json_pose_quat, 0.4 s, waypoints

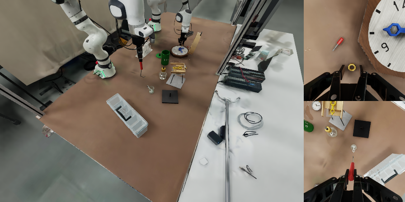R 447 -564 359, 0 0 -100, 57 -82 0, 16. L 467 313 18, -1 0 -100, -42 -91 0, 44. Camera 852 -1125 857, -29 49 -82, 88 48 -2
{"right": {"position": [0.447, -0.564, 0.359], "rotation": [0.001, -0.954, -0.299, -0.003], "gripper": 0.016}, "left": {"position": [0.467, 0.313, 0.018], "rotation": [0.000, 0.977, -0.214, -0.004], "gripper": 0.044}}

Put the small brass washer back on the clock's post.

{"right": {"gripper": 0.000}, "left": {"position": [0.468, 0.313, 0.016], "rotation": [0.000, 0.977, -0.215, -0.002], "gripper": 0.040}}
